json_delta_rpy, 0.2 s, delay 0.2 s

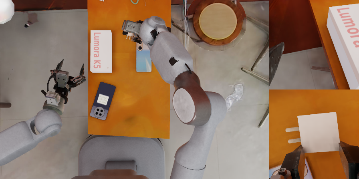R 671 -89 65, 25 23 -94, 95 -23 20, 40. L 522 171 137, 85 -19 -49, -22 -98 0, 88. Camera 338 -90 1254, 6 0 -100, -1 -100 0

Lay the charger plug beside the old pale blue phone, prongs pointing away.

{"right": {"position": {"x": 0.0, "y": 1.9, "z": -0.1}, "rotation": {"roll": -5.9, "pitch": -3.9, "yaw": 21.0}, "grip": 0.00}, "left": {"grip": 0.99}}
